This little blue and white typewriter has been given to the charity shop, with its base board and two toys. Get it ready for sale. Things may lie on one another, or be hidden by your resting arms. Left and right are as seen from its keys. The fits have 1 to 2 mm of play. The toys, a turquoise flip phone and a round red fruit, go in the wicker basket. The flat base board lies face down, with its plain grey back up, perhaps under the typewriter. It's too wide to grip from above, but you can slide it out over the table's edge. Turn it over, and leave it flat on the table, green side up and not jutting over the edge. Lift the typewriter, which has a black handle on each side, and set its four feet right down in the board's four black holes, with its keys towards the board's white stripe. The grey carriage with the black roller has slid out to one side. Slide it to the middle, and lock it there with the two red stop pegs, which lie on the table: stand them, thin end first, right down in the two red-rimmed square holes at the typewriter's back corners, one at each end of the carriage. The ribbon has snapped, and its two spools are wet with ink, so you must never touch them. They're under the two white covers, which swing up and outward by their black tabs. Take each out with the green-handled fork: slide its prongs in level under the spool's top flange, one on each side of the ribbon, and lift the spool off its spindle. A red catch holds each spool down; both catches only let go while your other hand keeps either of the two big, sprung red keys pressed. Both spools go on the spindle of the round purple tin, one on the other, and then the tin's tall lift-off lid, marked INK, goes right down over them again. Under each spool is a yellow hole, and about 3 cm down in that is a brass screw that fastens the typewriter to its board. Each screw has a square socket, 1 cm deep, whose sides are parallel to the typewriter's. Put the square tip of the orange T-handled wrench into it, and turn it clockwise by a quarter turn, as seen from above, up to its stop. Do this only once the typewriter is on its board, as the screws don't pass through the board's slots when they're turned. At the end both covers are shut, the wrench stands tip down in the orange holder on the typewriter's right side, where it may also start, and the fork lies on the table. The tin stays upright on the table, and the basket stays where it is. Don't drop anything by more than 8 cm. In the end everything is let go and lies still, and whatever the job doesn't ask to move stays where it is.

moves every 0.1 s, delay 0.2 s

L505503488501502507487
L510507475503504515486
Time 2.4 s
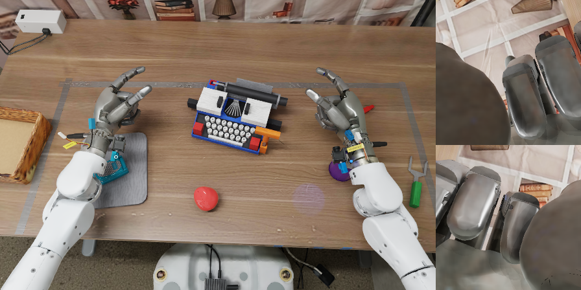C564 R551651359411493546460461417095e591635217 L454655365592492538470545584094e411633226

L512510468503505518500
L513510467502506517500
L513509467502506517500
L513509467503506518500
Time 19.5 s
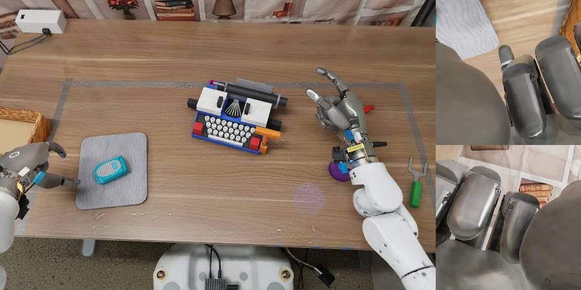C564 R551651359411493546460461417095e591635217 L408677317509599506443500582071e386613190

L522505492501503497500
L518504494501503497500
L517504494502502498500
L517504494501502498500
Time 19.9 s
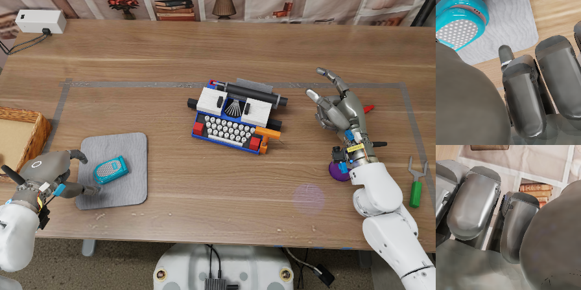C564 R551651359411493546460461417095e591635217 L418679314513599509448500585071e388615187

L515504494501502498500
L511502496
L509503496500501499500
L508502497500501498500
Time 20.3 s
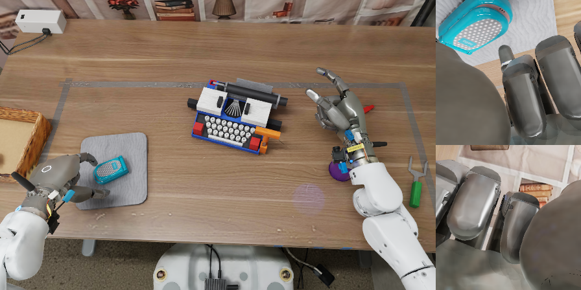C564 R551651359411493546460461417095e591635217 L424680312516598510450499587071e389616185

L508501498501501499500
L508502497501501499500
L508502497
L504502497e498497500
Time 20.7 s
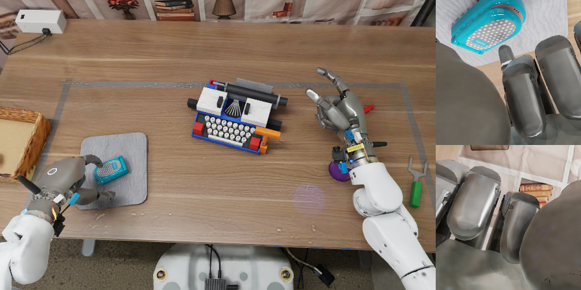C564 R551651359411493546460461417095e591635217 L427680311517598512451498587071e390616184

L502501499e497497501
hold
hold
hold
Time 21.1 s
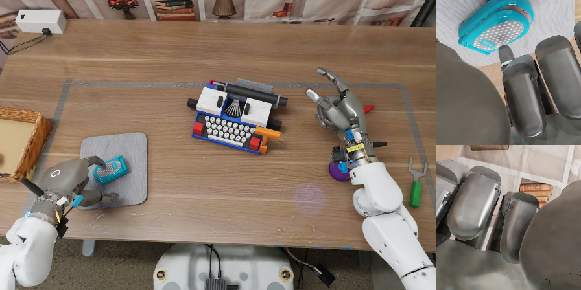C564 R551651359411493546460461417095e591635217 L428681311518598511451499587071e390616185

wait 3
L497502513500501500500
L494503523
L492503525500501500500
L495506520
L496509514
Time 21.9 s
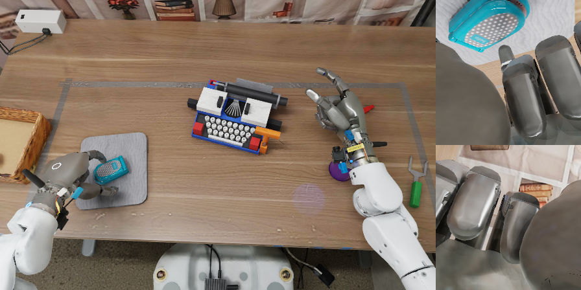C564 R551651359411493546460461417095e591635217 L426682317518598511452499588071e390617190

L498510511
L499506507
L500506503
L500507501
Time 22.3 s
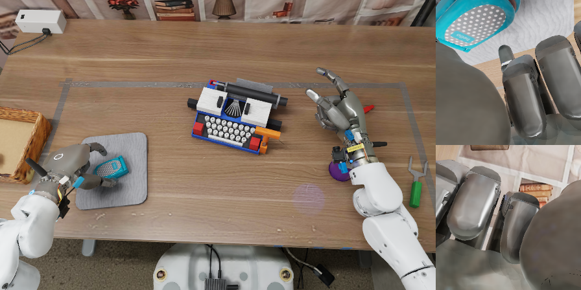C564 R551651359411493546460461417095e591635217 L425685322518598511453499588071e390619194

L501509499
L500509500
L500509500
L500508500
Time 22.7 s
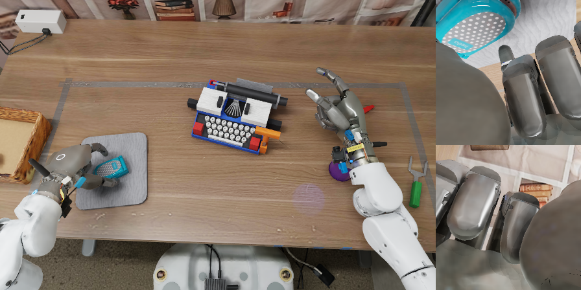C564 R551651359411493546460461417095e591635217 L425687322518598511453499588071e391620195

L501504500499501500481
L501501500499501500481
L500500500500500500494
hold
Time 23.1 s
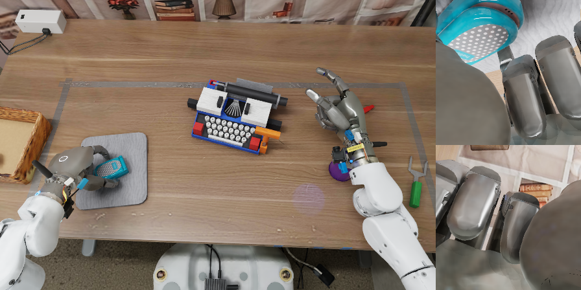C564 R551651359411493546460461417095e591635217 L425689322518598510453500588054e391621195

hold
hold
hold
L499501500500500500482
L499500500500500500482
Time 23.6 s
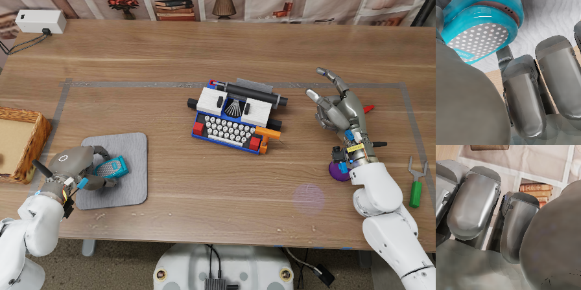C564 R551651359411493546460461417095e591635217 L425689322518598510453500588054e391621195

L500500500500500500493
L500500500500500500493
L500500500500500500493
hold
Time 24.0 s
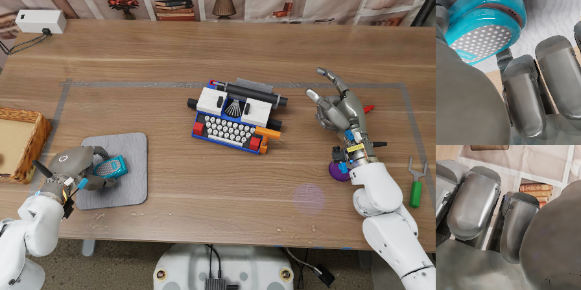C564 R551651359411493546460461417095e591635217 L425689322518598510453500588046e390620195

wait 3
L498483500
L496466501500500501490
L489455507500499502490
L484454509500499503490
L476464511500499503490
L471474513500499503490
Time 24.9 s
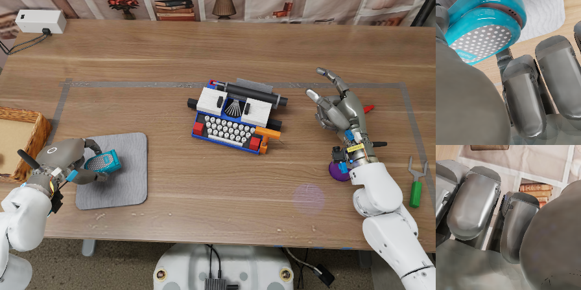C564 R551651359411493546460461417095e591635217 L421676323517598508452501588046e387616196

L473483511499499503490
L471489512500499503490
L468494514500499503490
L464497514499498503490
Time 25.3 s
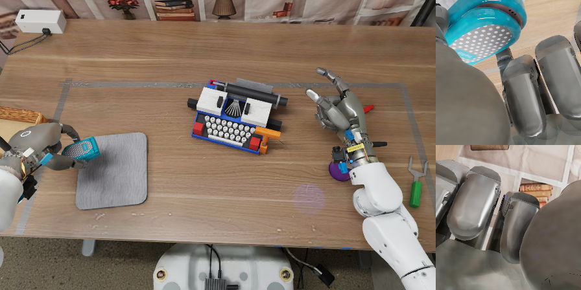C564 R551651359411493546460461417095e591635217 L411668327513599507451500587046e384612198

L464496515499498503490
L463496515499499503490
L463497515499499503490
L477497509
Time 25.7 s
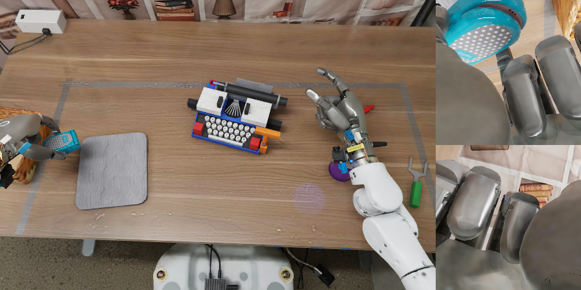C564 R551651359411493546460461417095e591635217 L397668332509599505450500586046e382609202

L478498509500499502490
L472499511499499502490
L463498514499498503490
L478497510
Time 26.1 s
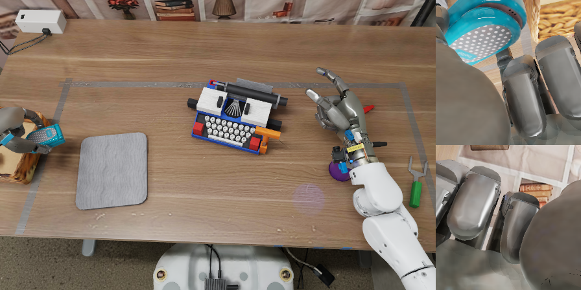C564 R551651359411493546460461417095e591635217 L387668336507600504448500585046e381607206

L479498509499499501490
L473499511499500502504
L463498514499499503500
L477498510
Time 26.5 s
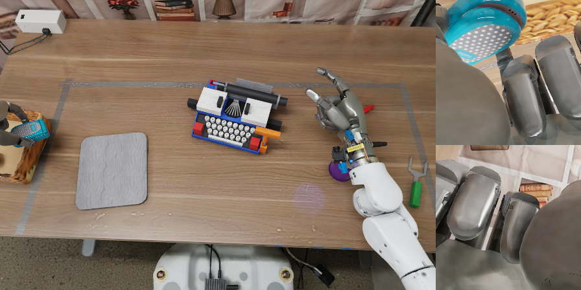C564 R551651359411493546460461417095e591635217 L376668340504600502447500585046e380605211

L477500510499499501500
L472503511499499502500
L471502511499498502500
L479508509
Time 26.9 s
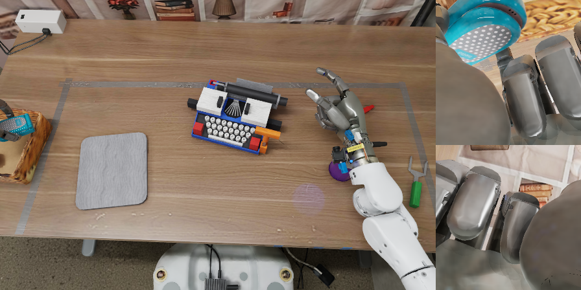C564 R551651359411493546460461417095e591635217 L365669344502600501446500584046e381604217

L482517508500499502500
L489525504
L498525502
L502521501
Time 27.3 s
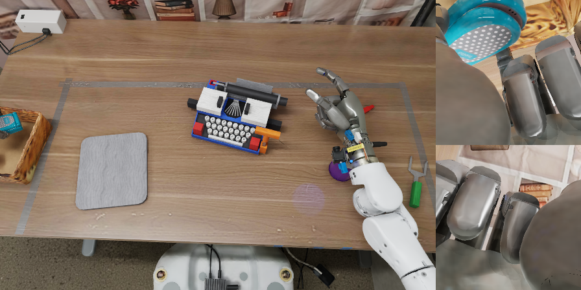C564 R551651359411493546460461417095e591635217 L358675346499600501445499583046e382605222

L501511501
L501509501
L500509502
L501511501
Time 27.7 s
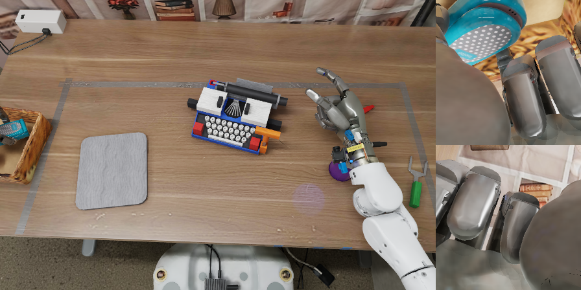C564 R551651359411493546460461417095e591635217 L358681347499600501445499583046e384608224

L501508501
L501506501
L500506501
L500507501
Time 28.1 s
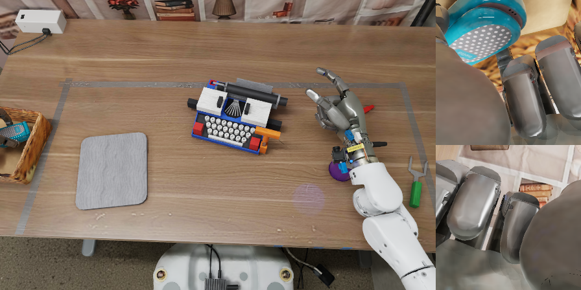C564 R551651359411493546460461417095e591635217 L358685346499600500445499583046e385609225

L501506501
L501503501
hold
L500499502
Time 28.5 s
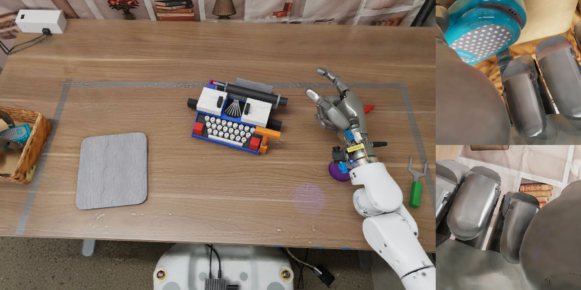C564 R551651359411493546460461417095e591635217 L358688346499600500445499583046e386610226

L501499502
hold
hold
hold
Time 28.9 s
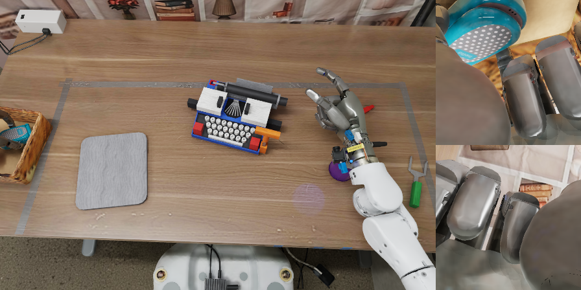C564 R551651359411493546460461417095e591635217 L358688347499600500445499583046e386610226

L500499500500501500514
L500500500500501500514
L499500500500500500506
hold
hold
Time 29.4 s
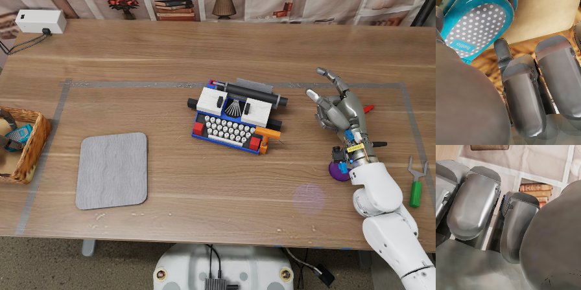C564 R551651359411493546460461417095e591635217 L358688347499600501445499584053e386610226

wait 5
L500483500
L500467500
L503459501501501500500
L509463500500502499500
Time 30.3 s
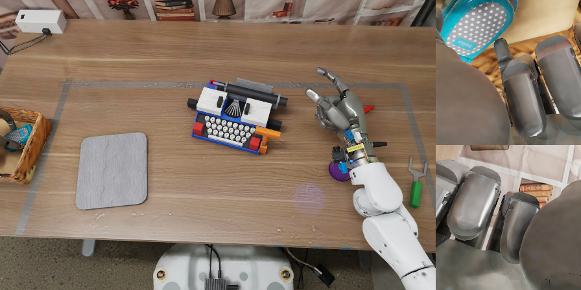C564 R551651359411493546460461417095e591635217 L358682346500600500445500584054e384608225

L521475498499505497514
L530483497499507496514
L525492497499506497507
L525497497498506497500
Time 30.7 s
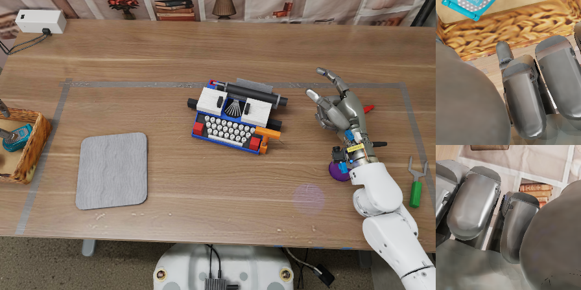C564 R551651359411493546460461417095e591635217 L366671346504600498450503587066e381604222

L531498496498507496500
L537498496498508495500
L525499497499505497500
L524500498499505497500
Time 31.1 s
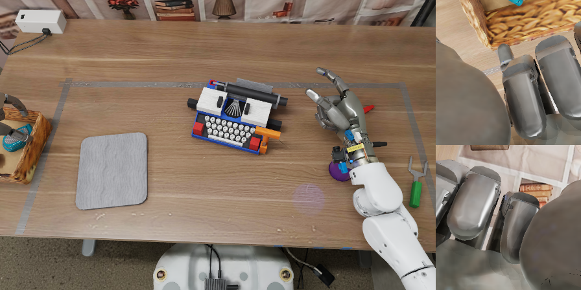C564 R551651359411493546460461417095e591635217 L378670344509599495459508591068e381604221

L532501496498507495500
L539500496497509494500
L526500498498506497500
L525499499499505497500
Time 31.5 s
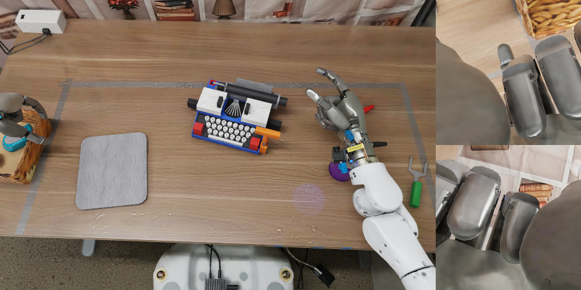C564 R551651359411493546460461417095e591635217 L389670342514599490468514594068e382605221

L532500497499507495500
L539500496498509494500
L525500498498506497500e501499505
L524504499499506496500
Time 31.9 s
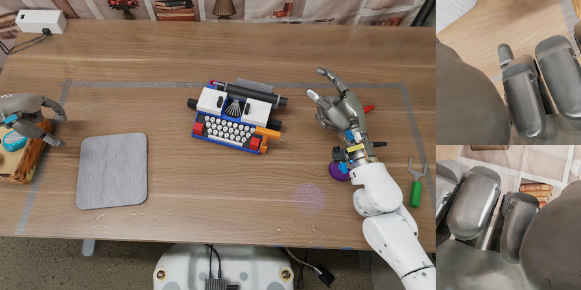C564 R551651359411493546460461417095e591635217 L401670341519597486478518596068e383606223

L528509497498507495500
L530511496498508495500
L519506499499505497500
L512508500499503497500
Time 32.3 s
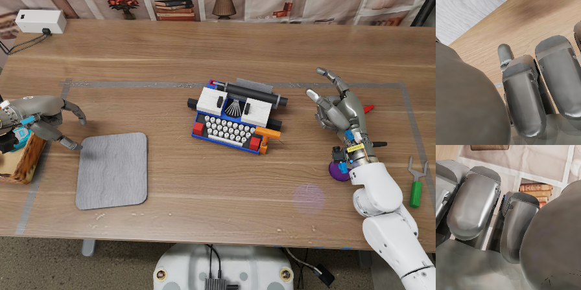C564 R551651359411493546460461417095e591635217 L411673339522596482489521597068e384607226

L510512500499504497500
L511514499498504497500
L509511500499503498500
L507508501
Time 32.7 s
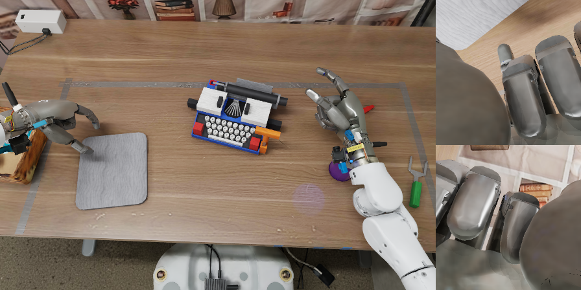C564 R551651359411493546460461417095e591635217 L416677339525594479495523597068e386609229

L506507501500502499500
L506506500499502498500
L505506500
L505506500499502499500
